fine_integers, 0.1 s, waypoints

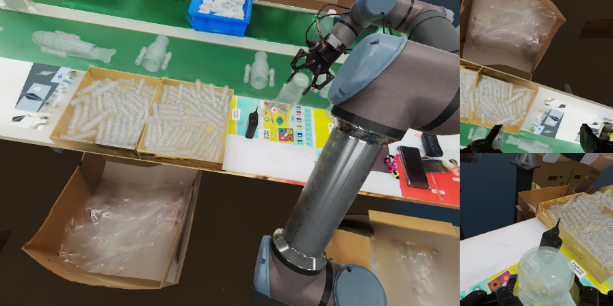R 595 -402 164, -33 64 -70, 79 59 16, 63. L 377 370 423, 49 1 -87, -2 100 0, 88. Camera 75 2 757, 45 -19 -87, -21 -97 11
59539,-40218,16399,-10228,-22090,-6325,6252,37674,36998,42320,-278,26315,116,8758

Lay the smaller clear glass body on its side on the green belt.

61096,-39540,18669,-7546,-24456,-6903,2213,37675,36999,42322,-278,26315,116,8760
